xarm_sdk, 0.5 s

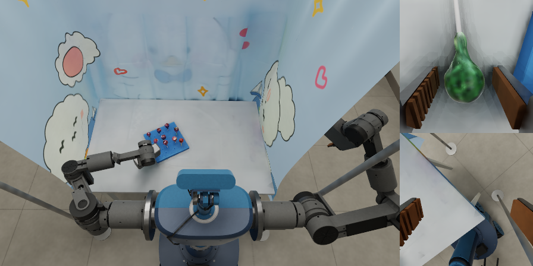R 300 -494 382, 30 1 -95, -67 -71 -22, 68. L 346 282 21, 14 12 -98, 65 -76 0, 41. Camera -174 26 1229, 50 -2 -86, 0 -100 2
right.set_servo_cartesian([299.8, -494.1, 381.6, -167.0, -12.0, -46.3])
right.set_gripper_position(850)
left.set_servo_cartesian([346.3, 282.4, 20.9, -179.8, -10.8, 40.6])
left.set_gripper_position(517)

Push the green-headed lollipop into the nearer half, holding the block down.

right.set_servo_cartesian([299.8, -494.0, 381.6, -167.0, -12.0, -46.3])
left.set_servo_cartesian([344.4, 280.1, 21.2, -179.6, -31.4, 40.0])
left.set_gripper_position(516)
